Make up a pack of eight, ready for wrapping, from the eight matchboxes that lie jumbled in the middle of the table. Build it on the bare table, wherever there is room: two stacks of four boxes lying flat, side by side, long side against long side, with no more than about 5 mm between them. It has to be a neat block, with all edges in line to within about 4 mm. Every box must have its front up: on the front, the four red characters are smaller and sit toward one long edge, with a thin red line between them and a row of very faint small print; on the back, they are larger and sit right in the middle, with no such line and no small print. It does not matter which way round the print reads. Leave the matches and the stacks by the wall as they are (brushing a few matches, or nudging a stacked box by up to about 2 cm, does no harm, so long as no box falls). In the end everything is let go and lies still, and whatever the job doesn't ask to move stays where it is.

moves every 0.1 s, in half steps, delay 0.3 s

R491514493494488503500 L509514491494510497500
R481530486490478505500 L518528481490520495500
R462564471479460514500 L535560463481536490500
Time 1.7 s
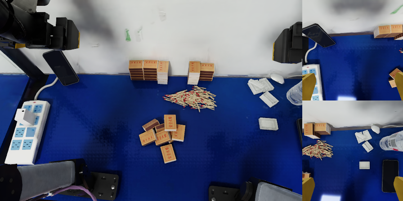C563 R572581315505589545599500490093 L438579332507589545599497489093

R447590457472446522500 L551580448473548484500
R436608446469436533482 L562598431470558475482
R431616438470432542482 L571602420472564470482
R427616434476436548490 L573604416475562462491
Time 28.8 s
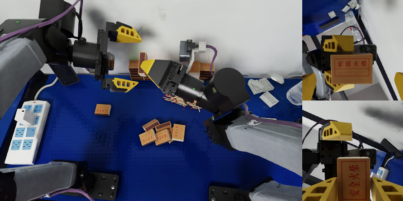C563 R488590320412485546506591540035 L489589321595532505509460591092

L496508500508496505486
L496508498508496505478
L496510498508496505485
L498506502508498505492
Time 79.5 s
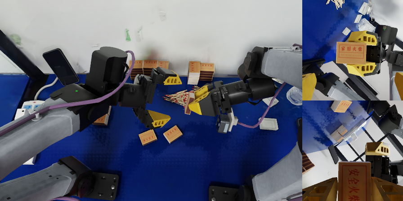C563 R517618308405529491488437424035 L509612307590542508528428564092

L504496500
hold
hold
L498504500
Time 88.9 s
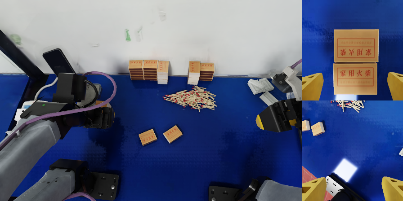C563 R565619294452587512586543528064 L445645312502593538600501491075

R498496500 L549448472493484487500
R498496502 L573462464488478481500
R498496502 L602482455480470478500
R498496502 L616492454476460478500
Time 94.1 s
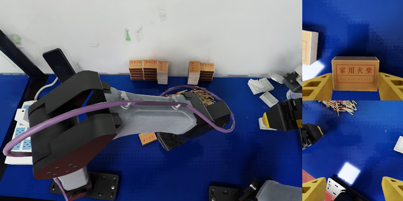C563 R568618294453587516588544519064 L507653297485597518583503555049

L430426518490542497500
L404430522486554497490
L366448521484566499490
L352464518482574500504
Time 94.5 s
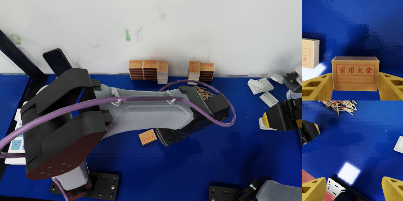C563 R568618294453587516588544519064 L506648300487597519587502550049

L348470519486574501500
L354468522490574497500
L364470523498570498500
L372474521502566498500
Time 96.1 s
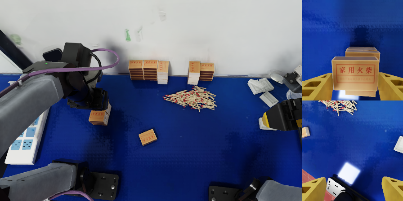C563 R568618294453587516588544519064 L444638320494597523599508493049

L518504502503504490500
L514500503503504492500
L508498503503502494500
L504498500
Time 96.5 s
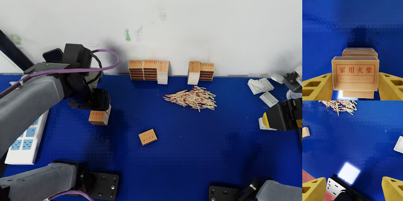C563 R568618294453587516588544519064 L445639320496597523600506492049

L502498500502500500490
hold
L498496500502500500504
L498496500
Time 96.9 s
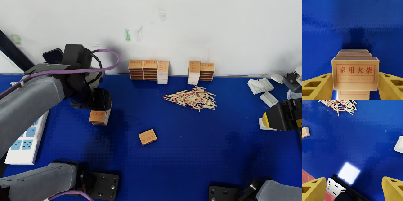C563 R568618294453587516588544519064 L447639321500597524600502491049

hold
hold
hold
hold
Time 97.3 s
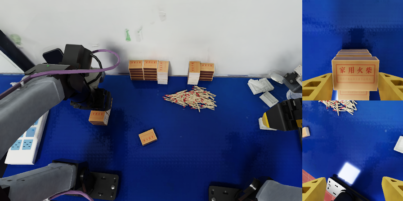C563 R568618294453587516588544519064 L447639321500597524600502491049

L498506502
L498510502
L496514502
L494518499498498500500
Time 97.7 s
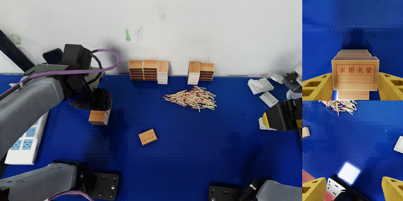C563 R568618294453587516588544519064 L447639321500597525600502491049

L496514502
L496510502
L498506504
L498506502
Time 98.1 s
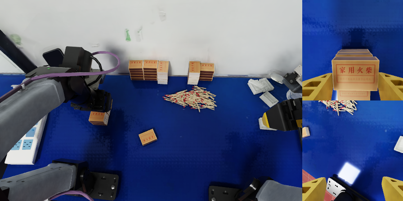C563 R568618294453587516588544519064 L446640320500597524600502491049

L498506502
L498506502
L498506502
L498506500
L500504500
hold
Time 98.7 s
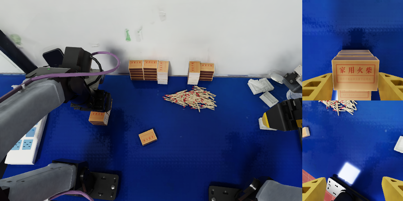C563 R568618294453587516588544519064 L446641320500597525600502491049

hold
hold
hold
L500500500500500500514
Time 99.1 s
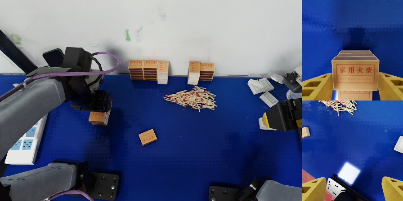C563 R568618294453587516588544519064 L446641320500597524600502492049

L500500500500500500508
L500500498500500500523
L498500496498500500517
L499486492498500502511
L499472488496500502500
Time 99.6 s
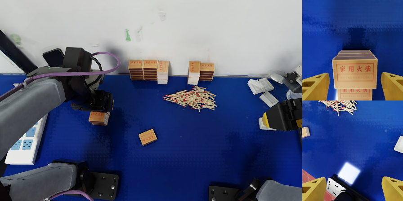C563 R568618294453587516588544519064 L446641320500597524600502492059

L506456480496492500500
L510438477498484500500
L533440467504472498500
L552450456506464499500
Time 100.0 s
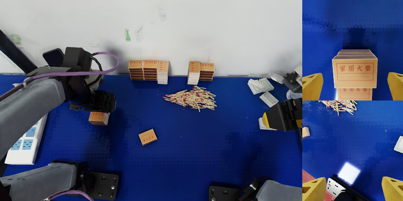C563 R568618294453587516588544519064 L446641320500597523600502492076

L574472438506456497500
L576488430508446497500
L583500421511442493500
L581508417513440489500
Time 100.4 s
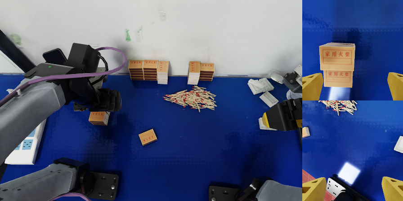C563 R568618294453587516588544519064 L454634317503597525600498498076

L577510420515440485500
L576506430520438482500
L563512445519442484500
L558520461519446486500
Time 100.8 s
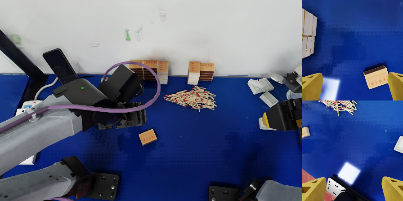C563 R568618294453587516588544519064 L474635303506596528599491511076

L537526485519456494500
L522530500516468501500
L505522514515476507500
L494516518513484509500
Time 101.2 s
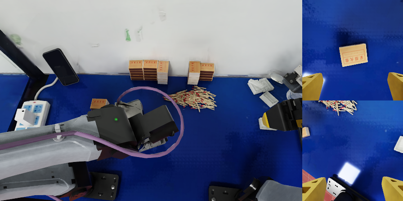C563 R568618294453587516588544519064 L486638292508595531595484526076

L491502515513490507500
L491494513512494505500
L491492513512496505500
L489492513512496505500
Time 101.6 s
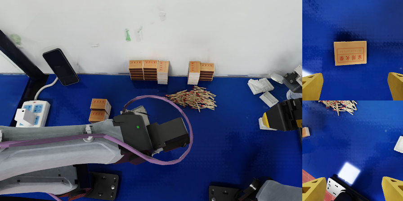C563 R568618294453587516588544519064 L489643290502594533592485537076

L489492511512496505500
L489492511511496507500
L491494509510498505500
L492496505508500505500
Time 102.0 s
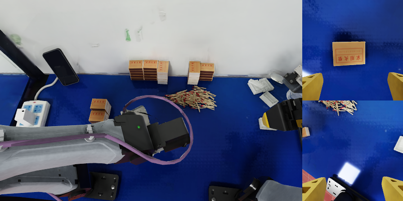C563 R568618294453587516588544519064 L489643291502594534591484538076

L494496503
L494498499
L494500499
L494500497
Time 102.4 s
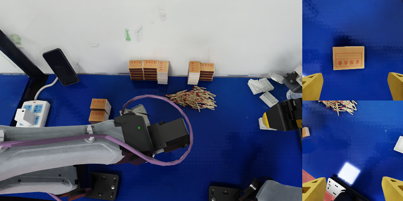C563 R568618294453587516588544519064 L489643292501593538591483538076

L494500497
L496500498
L496500498
hold
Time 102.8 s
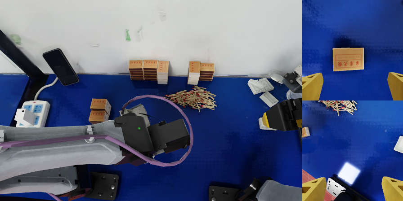C563 R568618294453587516588544519064 L489643292500592539591484538076

hold
hold
hold
L502506502498500502500
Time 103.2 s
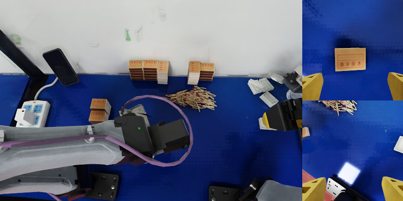C563 R568618294453587516588544519064 L488643292499592539591485538076

L502512504498502504500
L499524508497502508500
L499534512495502514500
L499542516495502514500
L500542520495500512500
L506536521497500506500
L508532519498502504500
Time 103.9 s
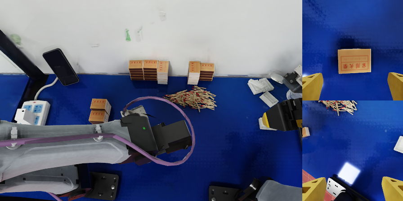C563 R568618294453587516588544519064 L487646292494593537592491538076

L509526515498502502500
L507522515498500502500
L507518511
L507514511
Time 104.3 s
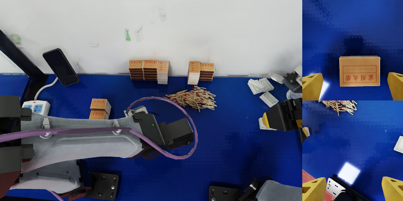C563 R568618294453587516588544519064 L486651294487593535592498538076

L509508509500500496480
L509508509500500496480
L509508509500500496475
L507508509500500498486
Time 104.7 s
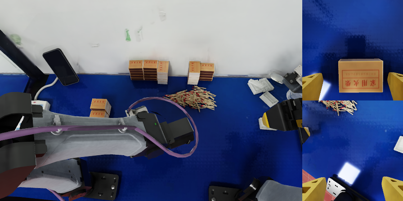C563 R568618294453587516588544519064 L485652294485593534592500538071

L504504504498500500493
L500500502498500502494
L498484502498500502493
L498468500498502504490
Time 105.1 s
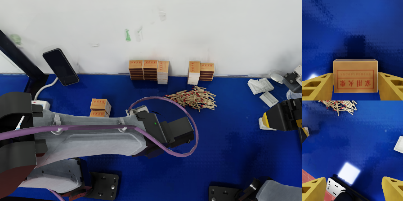C563 R568618294453587516588544519064 L486652295486593535593500538049

L488448501492514503490
L476432502488526503504
L448430504482540498500
L427436504478552498500
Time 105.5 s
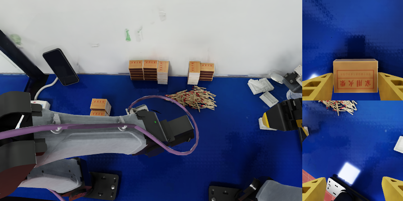C563 R568618294453587516588544519064 L486651295486593534593501537049

L405450502478560498500
L386468494480566502500
L384474492490566501500
L394472495498564500500
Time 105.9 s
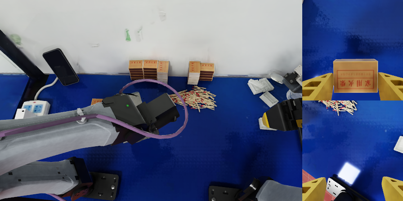C563 R568618294453587516588544519064 L479640301494594534597497525049

L409480506508556501500
L424490518514550503500
L446512520512540503500
L465520529514532499500
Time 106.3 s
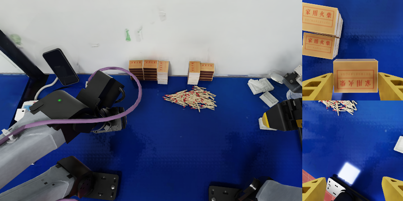C563 R568618294453587516588544519064 L457634305500594534600497508049

L493520530512526495500
L507514531513520493500
L520504526511516491490
L520498522511512489490
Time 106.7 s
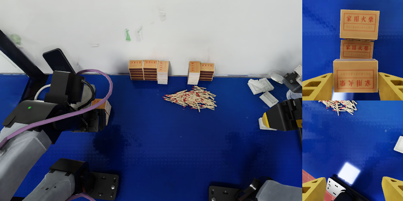C563 R568618294453587516588544519064 L444637306498594535600503498049

L518494520511508489504
L517496515509506491500
L519494516509506491500
L517496513509504491490
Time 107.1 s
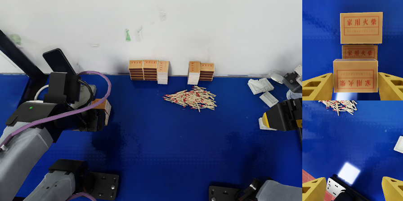C563 R568618294453587516588544519064 L443639307500594535600503493049

L515496511507504491490
L511496507506504495504
L508494505504502496500
L504496502
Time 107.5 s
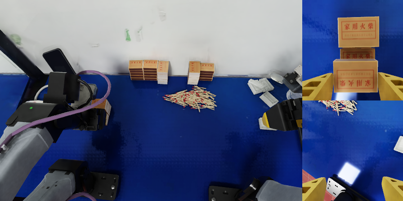C563 R568618294453587516588544519064 L444639308502593537600501492049

L502496502502500498490
hold
L500498500500500500504
hold
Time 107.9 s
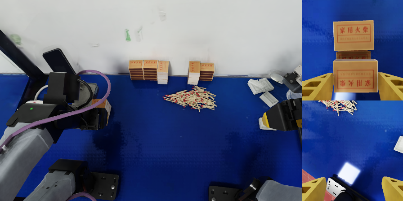C563 R568618294453587516588544519064 L445639309505592539600499491049

L499502506
L499504514502498500490
L499510516500498500490
L497516514496496500504
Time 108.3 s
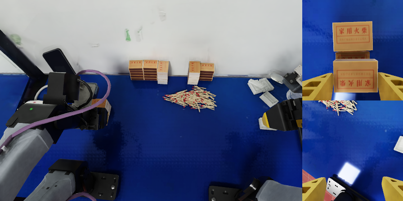C563 R568618294453587516588544519064 L445639309505592539600499490049

L497516508494496501500
L498510504
L496506502498498500490
L496506502
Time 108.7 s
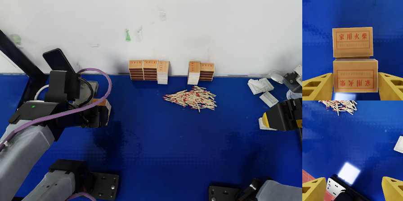C563 R568618294453587516588544519064 L446639311505592540600499490049

L496506500498496500504
L496506500
L496506498
L496506498496498502490
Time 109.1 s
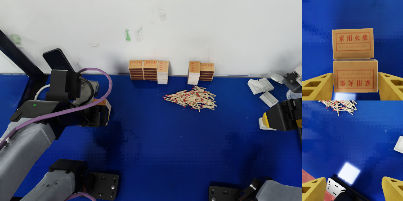C563 R568618294453587516588544519064 L446640312505592540600499490049

L498504498
L498502500498498500504
hold
hold
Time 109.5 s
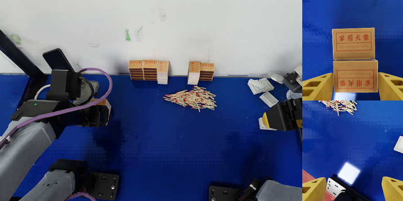C563 R568618294453587516588544519064 L445640312505592539600499491049

L500498500500498500514
L500498500500500500507
L498498498500500500523
L499500494498500502517
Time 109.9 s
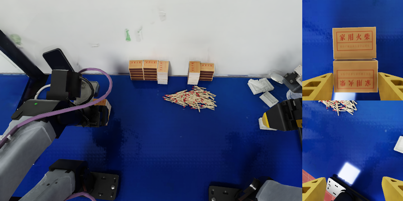C563 R568618294453587516588544519064 L445641312505592538600499491049

L499484488496500502511
L498470482
L498450480496512496500
L498430482501522490500
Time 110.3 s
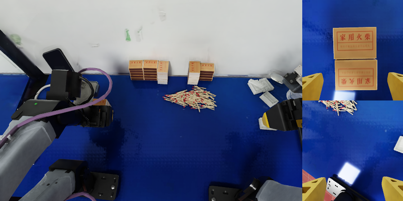C563 R568618294453587516588544519064 L445641312505592538600498492075

L471436487504528480500
L451454484502536472500
L431478480497536466500
L433490482495542459500
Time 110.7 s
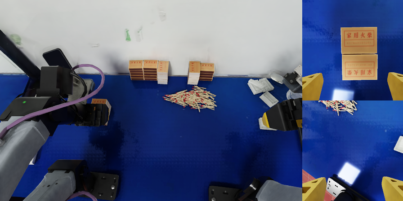C563 R568618294453587516588544519064 L443635311507592538600496492075

L455496488497540462500
L470490495505534468500
L500478498510528479500
L516476501509522485500
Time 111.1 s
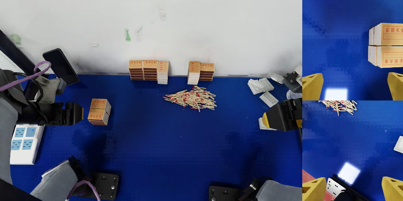C563 R568618294453587516588544519064 L425634309520592534598481493075

L526478498507516489500
L526480496503512488500
L524482496503510488500
L522482496501508488500
